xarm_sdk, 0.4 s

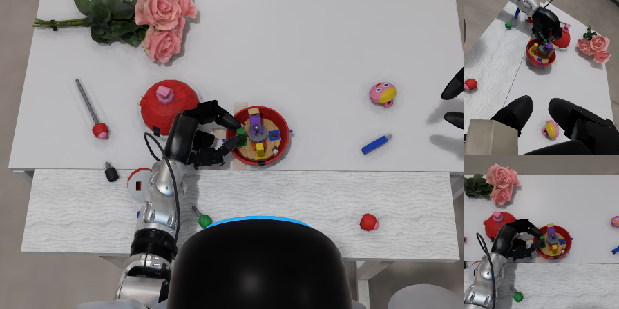R 300 -250 204, 12 82 -55, 89 15 43, 16, tips -8 66 125, -12 89 123, -48 36 55. L 330 37 64, 11 -99 -13, 99 10 9, 9, tips 16 77 121, 16 92 126, 51 47 52. Camera -1 2 845, 35 5 -93, -1 -100 -6
right.set_servo_cartesian([299.6, -249.9, 204.0, 142.1, -45.7, 128.9])
right.set_gripper_position(140)
right.move_thumb(-8.1, 65.6, 125.3)
right.move_index(-12.0, 89.2, 122.5)
right.move_middle(-47.5, 36.4, 55.3)
left.set_servo_cartesian([329.5, 36.7, 64.2, 146.3, 81.2, 62.4])
left.set_gripper_position(84)
left.move_thumb(15.7, 76.8, 121.2)
left.move_index(15.8, 91.6, 125.9)
left.move_middle(51.4, 46.8, 52.0)

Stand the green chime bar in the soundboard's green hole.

right.set_servo_cartesian([299.6, -249.8, 204.0, 142.1, -45.7, 128.9])
right.set_gripper_position(193)
right.move_thumb(-8.0, 65.9, 125.3)
right.move_index(-11.9, 88.9, 122.4)
left.set_servo_cartesian([329.4, 37.4, 63.9, 146.1, 81.2, 62.1])
left.set_gripper_position(197)
left.move_thumb(16.2, 75.0, 121.8)
left.move_index(16.1, 92.4, 126.2)
